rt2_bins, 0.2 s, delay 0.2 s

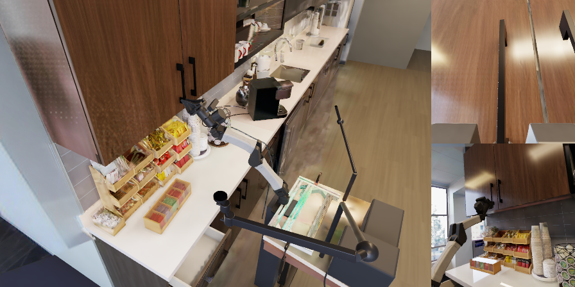R 582 166 673, 65 17 74, 25 -97 1, 11. Camera -288 1159 1369, 45 -67 -60, -83 -56 0

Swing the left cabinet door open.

0 106 129 128 128 131 122 255
